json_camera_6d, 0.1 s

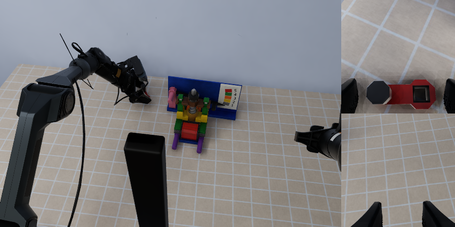R 335 54 706, 17 -5 98, 97 17 -16, 36. L -88 -71 1073, 61 36 70, 32 71 -63, 71. Camera 766, 0 -67 -74
{"right": {"position": [0.335, 0.054, 0.706], "rotation": [0.157, -0.985, -0.073, 0.973, 0.167, -0.157], "gripper": 0.036}, "left": {"position": [-0.088, -0.071, 1.073], "rotation": [0.725, -0.611, -0.319, 0.316, 0.706, -0.634], "gripper": 0.071}}

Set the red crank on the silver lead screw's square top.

{"right": {"position": [0.335, 0.054, 0.706], "rotation": [0.157, -0.985, -0.072, 0.973, 0.166, -0.157], "gripper": 0.036}, "left": {"position": [-0.086, -0.067, 1.076], "rotation": [0.720, -0.623, -0.304, 0.328, 0.693, -0.642], "gripper": 0.072}}
